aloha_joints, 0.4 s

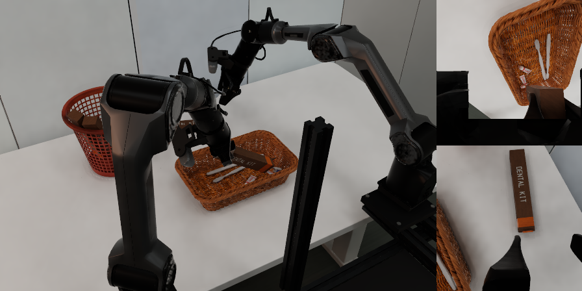R joints 5 145 -120 19 58 -61, 525 -140 115, 21 35 -91, 89 -46 3, 66. L joints -51 101 -58 -20 32 -104, 251 10 161, 17 -41 -90, 93 -22 28, 24. Camera -431 415 829, 67 -38 -63, -49 -87 0
[-0.894, 1.758, -1.019, -0.357, 0.563, -1.815, 0.24, 0.085, 2.529, -2.094, 0.335, 1.012, -1.058, 0.66]

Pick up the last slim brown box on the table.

[-0.894, 1.758, -1.019, -0.357, 0.563, -1.815, 0.20, 0.089, 2.589, -2.159, 0.367, 1.053, -1.108, 0.66]
